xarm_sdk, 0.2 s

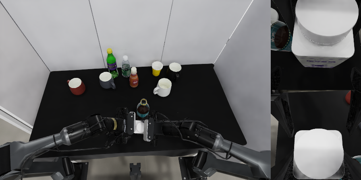R 142 -36 207, 30 73 -61, 93 -8 36, 53. L 159 18 189, 29 -48 -83, -93 6 -37, 98. Camera -96 -2 866, 55 -2 -83, -4 -100 0
right.set_servo_cartesian([141.5, -35.8, 206.8, 149.8, -44.9, 107.4])
right.set_gripper_position(455)
left.set_servo_cartesian([158.7, 18.3, 189.4, -156.0, -25.3, -104.6])
left.set_gripper_position(837)

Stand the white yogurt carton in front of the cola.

right.set_servo_cartesian([141.7, -35.9, 206.8, 149.8, -44.8, 107.3])
right.set_gripper_position(337)
left.set_servo_cartesian([152.0, 70.7, 202.3, -156.7, -24.3, -104.7])
left.set_gripper_position(848)
